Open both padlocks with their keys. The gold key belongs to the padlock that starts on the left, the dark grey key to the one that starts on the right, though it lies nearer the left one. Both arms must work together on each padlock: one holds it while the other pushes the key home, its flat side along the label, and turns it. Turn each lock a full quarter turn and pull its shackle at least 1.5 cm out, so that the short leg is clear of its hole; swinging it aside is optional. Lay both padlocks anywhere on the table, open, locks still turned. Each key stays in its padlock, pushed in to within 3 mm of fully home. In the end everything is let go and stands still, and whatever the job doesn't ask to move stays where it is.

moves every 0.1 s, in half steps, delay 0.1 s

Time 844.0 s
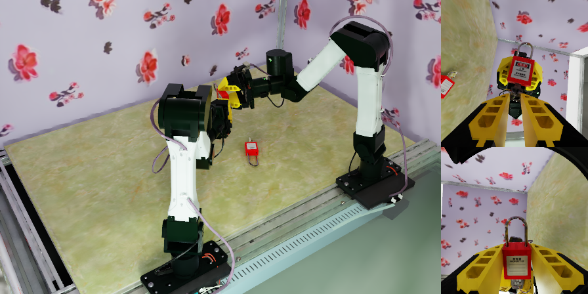C536 R500677555402510483507599515038 L507679543538496592480402504017

R500498493 L496496502
R500498493 L496496502
R500498493 L496496502
R499498494 L496496502
R499498494 L496496502
R500498493501496498490 L496496502
R500498493 L496496502501496503490
R499498494504496493490 L497496501497496508490
R499498494505498489490 L500494500497496512490
R500494493506498487490 L500492500496496517490
R500486493508498488490 L500484500497496519490
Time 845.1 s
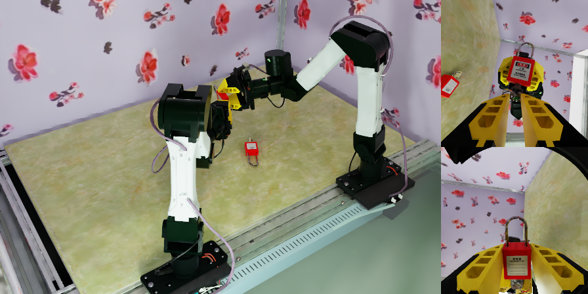C536 R500679556402514483511598517038 L507681544538500592482402508017

R500484493509500487490 L498482499498494521490
R499488490507500486490 L499486497496494521490
R499492490507500483490 L499490497495492523490
R499494490508500481490 L499492497495492523490
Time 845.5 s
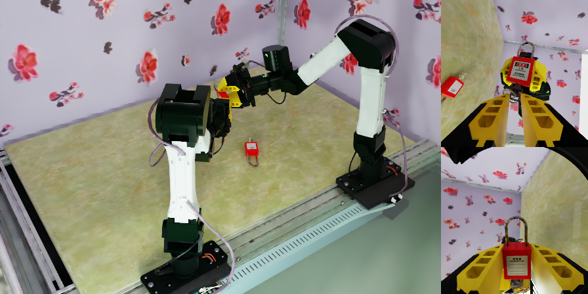C536 R500678556403520483516597520038 L507680544538506592490401511017

R499494490509500482490 L498490499493492524490
R501492491509502482490 L499490497495492526490
R501492491509502482490 L499490497495492526490
R501492491510502481490 L498490496495492526490
